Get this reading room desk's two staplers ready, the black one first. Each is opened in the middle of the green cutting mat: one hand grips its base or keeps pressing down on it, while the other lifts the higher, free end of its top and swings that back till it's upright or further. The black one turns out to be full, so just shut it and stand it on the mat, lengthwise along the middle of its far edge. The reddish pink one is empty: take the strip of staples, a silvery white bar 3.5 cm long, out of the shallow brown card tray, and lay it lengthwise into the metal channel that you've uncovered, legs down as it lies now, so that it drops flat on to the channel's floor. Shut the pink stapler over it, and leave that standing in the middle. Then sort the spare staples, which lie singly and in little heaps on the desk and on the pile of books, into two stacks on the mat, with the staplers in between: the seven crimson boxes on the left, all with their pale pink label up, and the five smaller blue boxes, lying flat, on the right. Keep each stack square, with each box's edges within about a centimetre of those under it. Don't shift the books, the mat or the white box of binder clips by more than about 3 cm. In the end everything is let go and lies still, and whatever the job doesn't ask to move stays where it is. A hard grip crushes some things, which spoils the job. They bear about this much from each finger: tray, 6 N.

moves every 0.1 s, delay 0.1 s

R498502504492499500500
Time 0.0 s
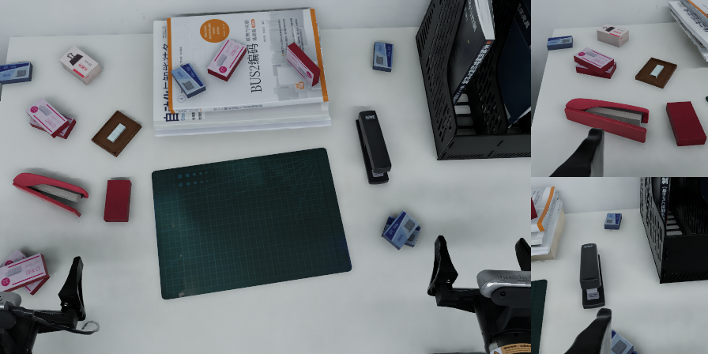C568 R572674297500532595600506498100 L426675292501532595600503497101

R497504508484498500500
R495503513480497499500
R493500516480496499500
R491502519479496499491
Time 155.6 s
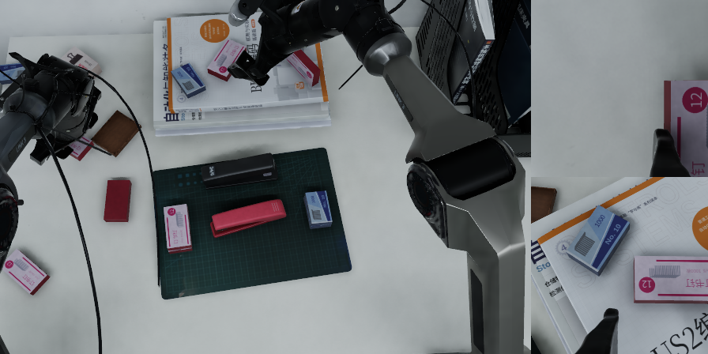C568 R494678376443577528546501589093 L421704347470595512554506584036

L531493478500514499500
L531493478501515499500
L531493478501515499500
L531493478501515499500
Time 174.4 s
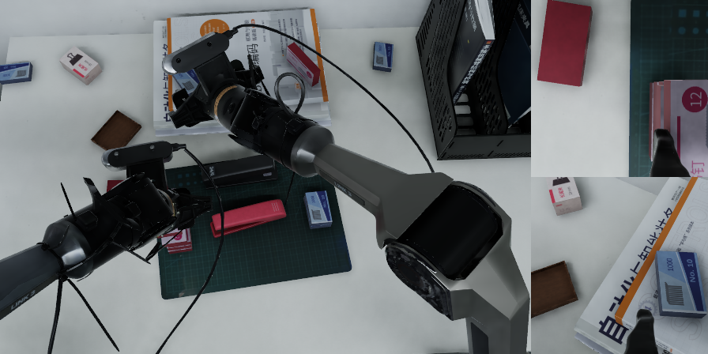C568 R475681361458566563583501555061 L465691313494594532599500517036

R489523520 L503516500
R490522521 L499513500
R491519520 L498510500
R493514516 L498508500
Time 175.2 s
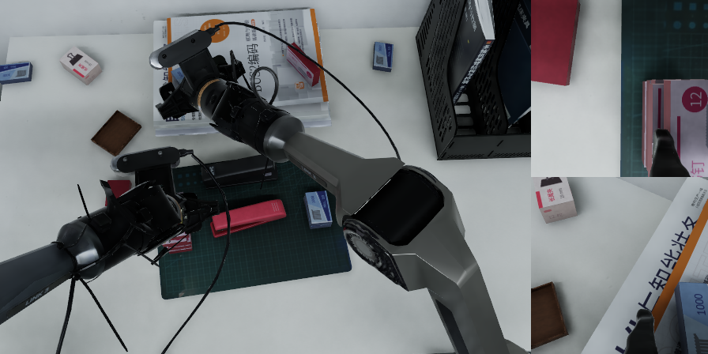C568 R468691369458565563583500556060 L466695313495594533599500517036

R502501502 L498504499
R503501502500501501494 L499502500500501501527
R503501502500501501494 L500501500500501500527
R502502501499501501489 L500501500500501500515
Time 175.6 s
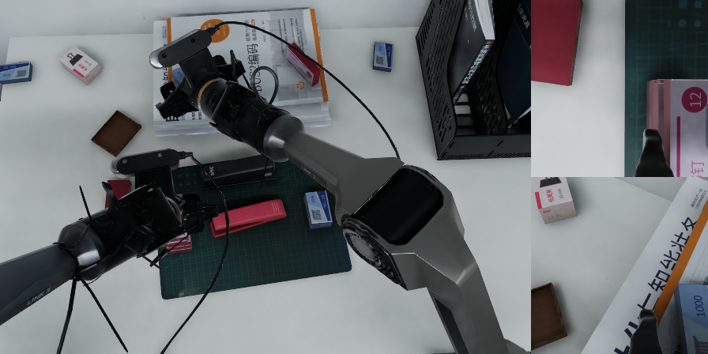C568 R468691370458565563583501555057 L466696313494594533599500517054

R501502500499500500489
R501502499500500500489
R501502499500500500489
R500502499500500500489
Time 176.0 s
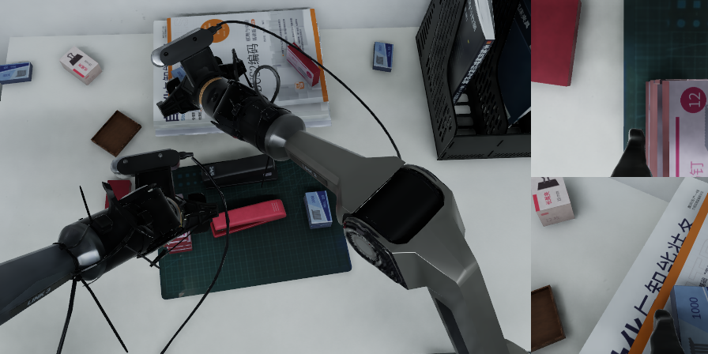C568 R469691370457565563584501555040 L466696313494594533599500517062

R500501499500500500489
R500501500500500500489
R500501499500500500489
R500500499500499500494
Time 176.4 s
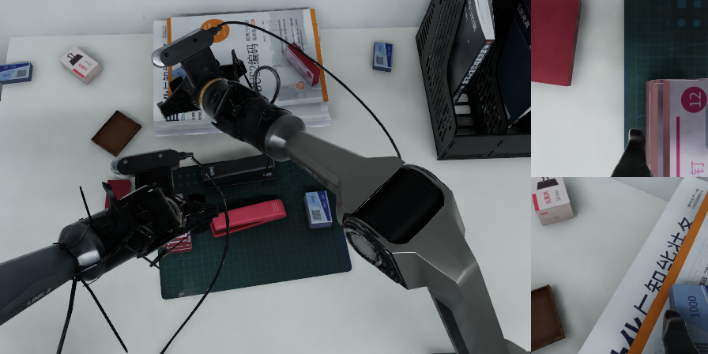C568 R469691370457565563584501555033 L466696312494594533599500516062

R500500500500500499494
R500501499499500499494
R501501499499500500505
R501500500
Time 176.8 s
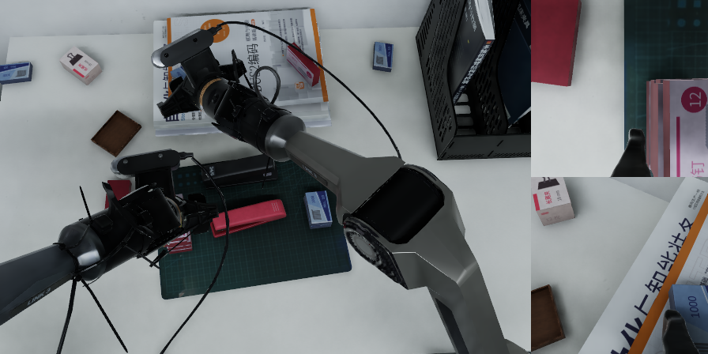C568 R469691370457565563583501555033 L466696312494594533599500516062

hold
L500490496
L501481493
L496472495498500500500
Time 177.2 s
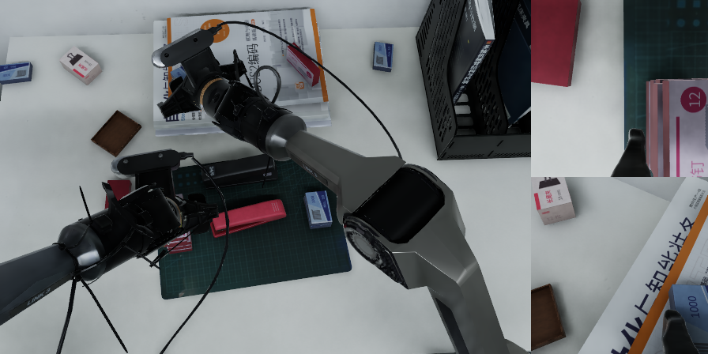C568 R469691370457565563583501556033 L465695312494594533599501515062

L491466498497500501500
L484473507495501501500
L478482514493501502500
R501489499 L475491519491501501500
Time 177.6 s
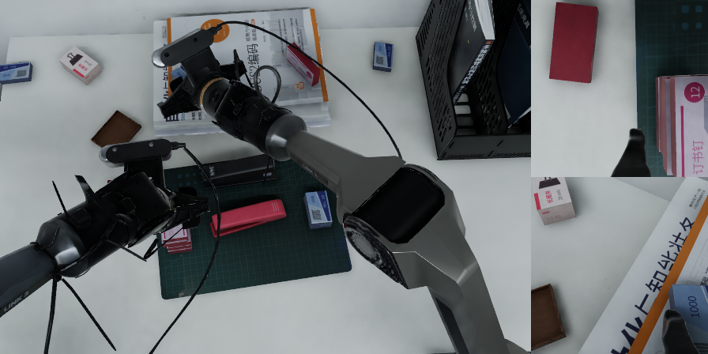C568 R469691370457565563583502556033 L461687313492596528599504514062

R502478499 L475496520490502501500
R509476490498500503500 L475502519489503500500
R515475483496500508500 L476504519489504499500
R519481478496500511500 L476506519488504498500
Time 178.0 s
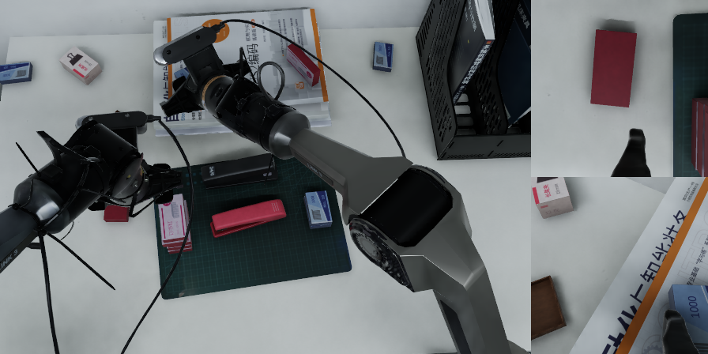C568 R471688368458568560584503555033 L453688319492598519599506511062

R521488476496500513500 L477508519488504497500
R521492476498502513500 L479510518489505496500
R522493477499504513500 L480511517490505495500
R522492479501506512500 L485508514492504495500
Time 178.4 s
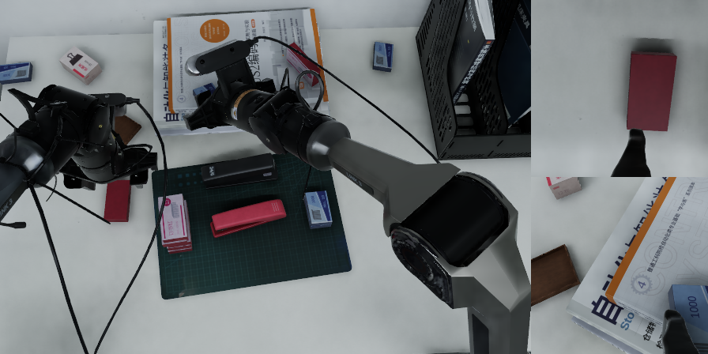C568 R481688357452568555584518551033 L443693326495600505600504504062

R523492480502506510500 L489506511494503495500
R524493481503508509500 L496502507496502496500
R525494481504509508500 L500498504498501498500
R528496482505510506500 L503496502
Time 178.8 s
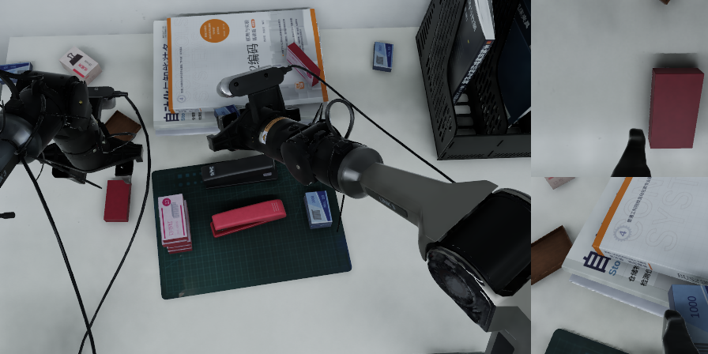C568 R489689349451566556586526545033 L439695328499600499600501501062

R530497483505511504500 L503496501
R529498482506511501500 L503496501
R527499481506511500500 L503496501
R527500480507510498500 L502497501
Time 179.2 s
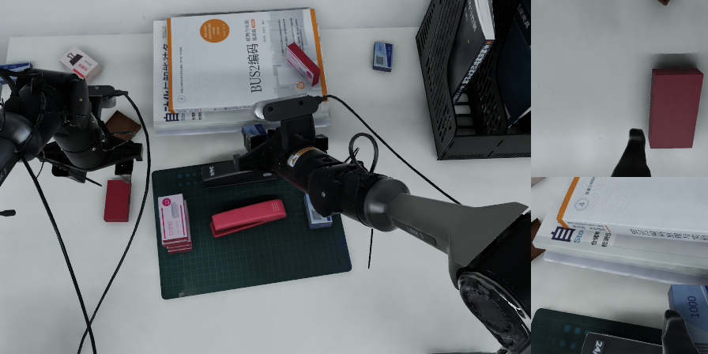C568 R499691342456565562590528534033 L439695329499600499600501501062

R528501481507510497500 L502498500
R528502481507510495500
R529503481506509493500
R529504481506509491500
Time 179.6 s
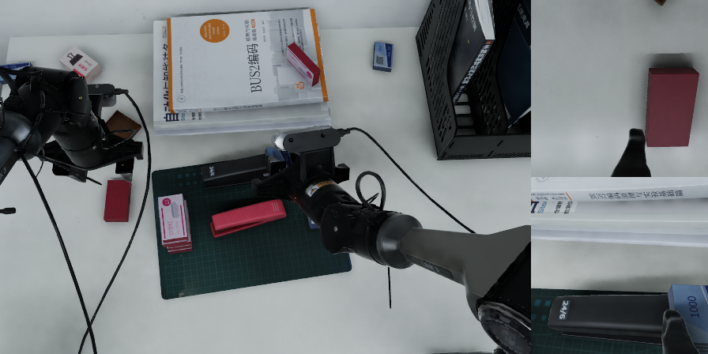C568 R509694333467565569595522524033 L440694329499600499600501501062

R528504482506508491500
R521501488506506493500
R518500491505505493500
R516499493505504493500
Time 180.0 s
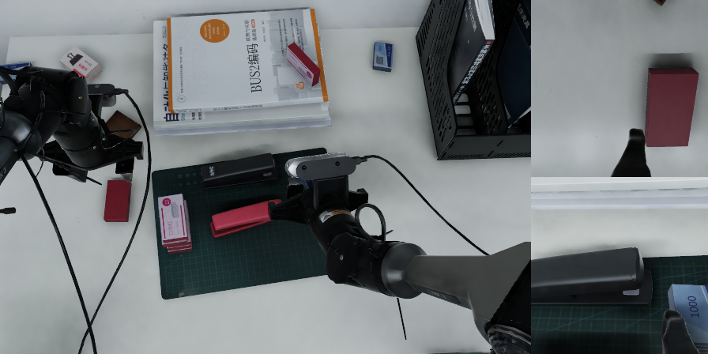C568 R516697327478565572597513518033 L440694329499600499600501501062

R515499493504503493500
R514499494504503494500
R512498496504502494500
R511497497504502495500
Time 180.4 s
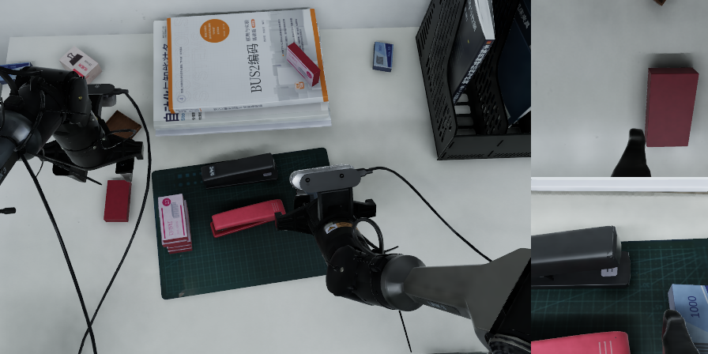C568 R519698324483566573598507516033 L440694329499600499600501501062

R510497497504502495500
R510498497504502495500
R510498497504502495500
R509497499503502496500
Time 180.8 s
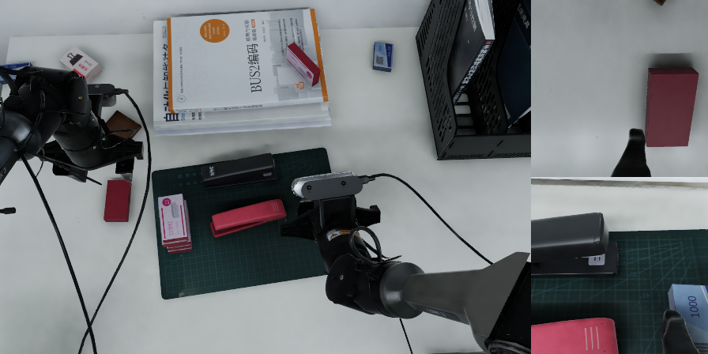C568 R522699322487566574599503514033 L440694329499600499600501501062

R507497501503501497500
R506497502503501497500
R505496502503500498500
R504496502503500498500
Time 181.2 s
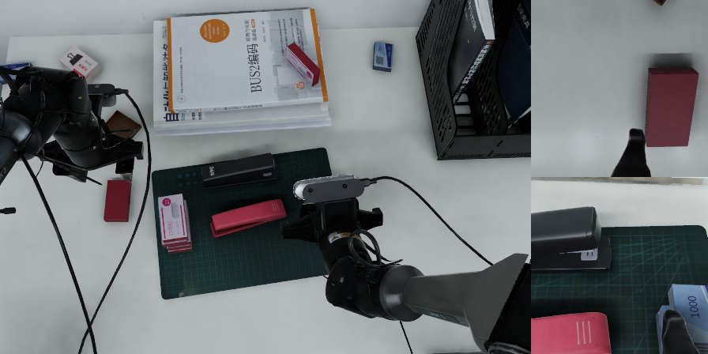C568 R522699322489566574599501514033 L440694329499600499600501501062

R504496502503500498500
R503496502503500499500
R501497502
R500498501
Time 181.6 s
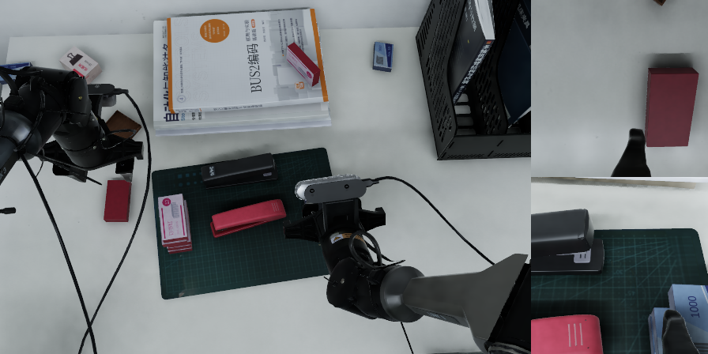C568 R524699322490565575599500513033 L440694329499600499600501501062

R499498501
hold
hold
hold
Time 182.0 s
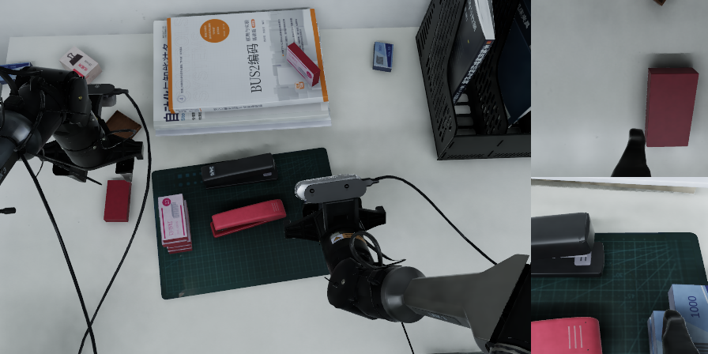C568 R524698322490564576599499514033 L440694329499600499600501501062

hold
R497505498 L500509501
R494511497500499500500 L500519501
R495514497 L500529500
R497516498 L500537499499500499500
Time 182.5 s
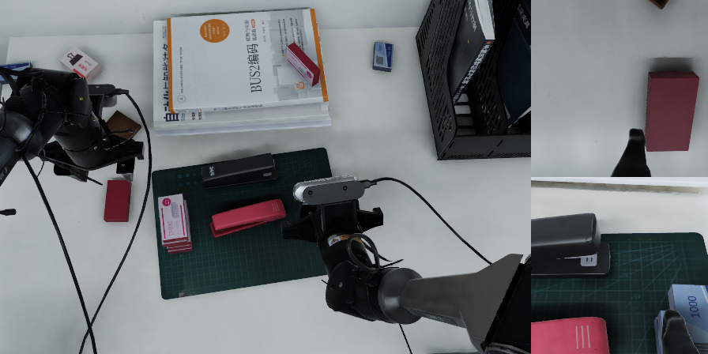C568 R522700322488563576599501515033 L440697329500600499600500501062

R500513499 L500538498
R500510499 L500535499
R501508499 L500530499
R501507499 L499525498
